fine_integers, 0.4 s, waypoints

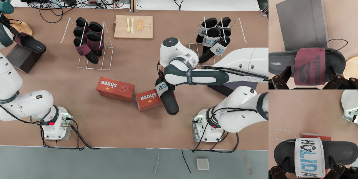R 172 -210 196, -24 -12 -96, -88 -39 26, 89. L 560 840 149, -15 -23 -96, 54 80 -27, 89. Camera -167 -11 1108, 33 0 -95, 1 -100 1
17243,-21034,19566,24394,-15772,-2017,8948,55998,84028,14947,-8849,-29056,4046,8912

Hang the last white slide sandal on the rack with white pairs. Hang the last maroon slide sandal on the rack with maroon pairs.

16833,-20859,18250,24286,-15669,-2283,3157,55926,83759,13790,-8848,-29004,4089,3171
